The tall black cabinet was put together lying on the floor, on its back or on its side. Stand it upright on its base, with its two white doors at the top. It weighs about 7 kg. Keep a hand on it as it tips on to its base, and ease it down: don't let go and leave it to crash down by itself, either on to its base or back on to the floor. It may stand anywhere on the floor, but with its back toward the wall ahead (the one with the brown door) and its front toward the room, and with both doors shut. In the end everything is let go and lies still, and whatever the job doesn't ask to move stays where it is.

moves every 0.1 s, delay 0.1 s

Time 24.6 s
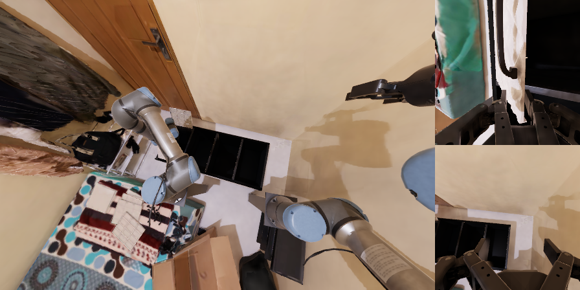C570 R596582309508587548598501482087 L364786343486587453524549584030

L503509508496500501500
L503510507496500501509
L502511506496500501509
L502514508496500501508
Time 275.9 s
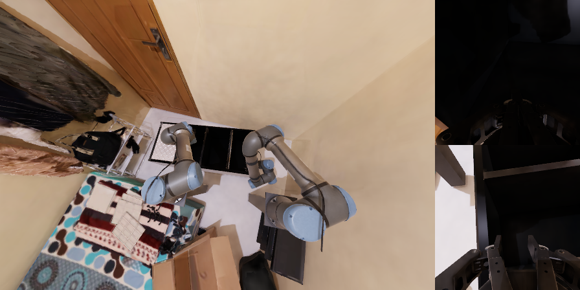C570 R537810298451586511527504596044 L364836408458586528484523404001

L485498502
L486498502500499500500
L485498503
L486497502
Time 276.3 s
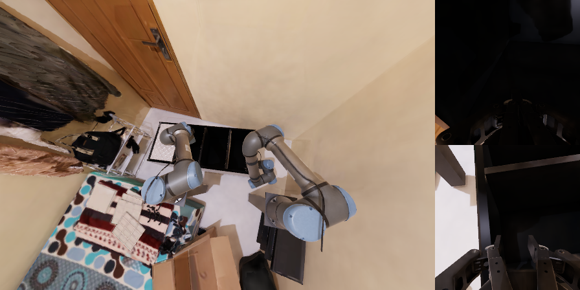C570 R537810298451586511527504596044 L360837408458586528485524404001

L486497503500499501500
L486497502
L485497503
L485497502501498501500
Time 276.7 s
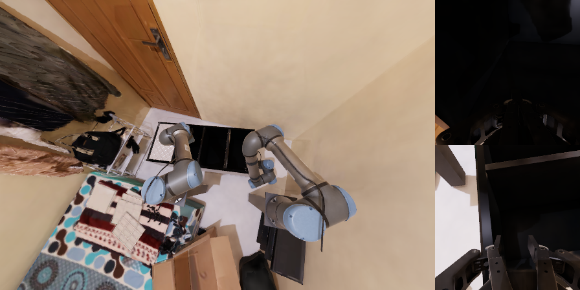C570 R537810298451586511527504596044 L356836409457586527485523404001

L486498503
L486498502
L486498502
L485498502
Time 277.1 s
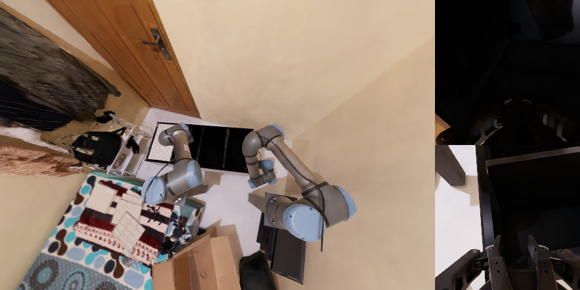C570 R537810298451586511527504596044 L352836409457586527487524404001

L486498502
L486498502
L486498502
L486498502500499500500
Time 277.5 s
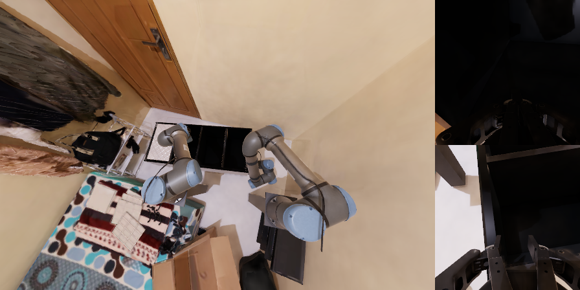C570 R537810298451586511527504596044 L349836410457586527487524404001

L485498502
L486498502
L485498502
L486498502500499501500
